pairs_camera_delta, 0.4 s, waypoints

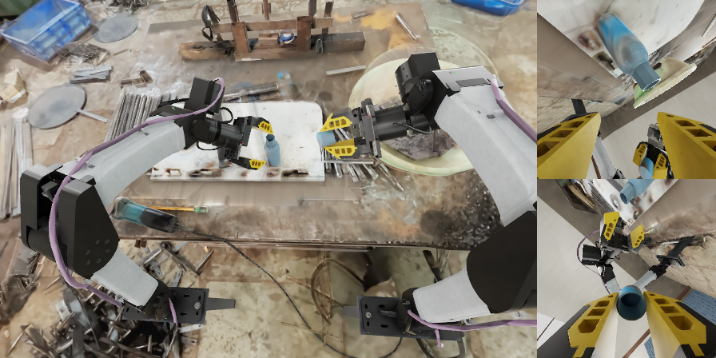R 118 -81 495, -92 17 36, 29 91 30, 31. L -10 -82 639, 82 16 55, 25 -96 -9, 69. Camera 700, -9 -44 -89

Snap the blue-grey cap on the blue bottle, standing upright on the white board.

R: position x=+0 y=+0 z=+0 rotation rx=+0.2 ry=-0.2 rz=-0.2 grip=-31 | L: position x=+16 y=-6 z=-34 rotation rx=+25.4 ry=-1.0 rz=-4.8 grip=+1
